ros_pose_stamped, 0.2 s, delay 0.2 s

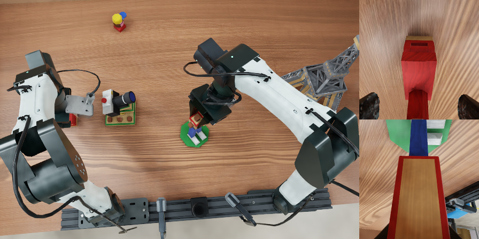R 228 -6 145, -28 43 -86, -83 -55 0, 31. L 294 398 81, -1 25 -97, -100 -3 0, 61. Camera -4 50 883, 31 -1 -95, -7 -100 -1
right_pose: {position: {x: 0.2276, y: -0.0061, z: 0.1446}, orientation: {x: -0.850, y: 0.456, z: 0.232, w: 0.126}}
right_gripper: {position: 0.0312}
left_pose: {position: {x: 0.2943, y: 0.3976, z: 0.0807}, orientation: {x: -0.713, y: 0.690, z: 0.092, w: 0.089}}
left_gripper: {position: 0.0609}

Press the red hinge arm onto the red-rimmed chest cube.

right_pose: {position: {x: 0.2277, y: -0.0060, z: 0.1446}, orientation: {x: -0.850, y: 0.456, z: 0.232, w: 0.126}}
right_gripper: {position: 0.0152}
left_pose: {position: {x: 0.2947, y: 0.4020, z: 0.0635}, orientation: {x: -0.710, y: 0.693, z: 0.087, w: 0.086}}
left_gripper: {position: 0.0613}
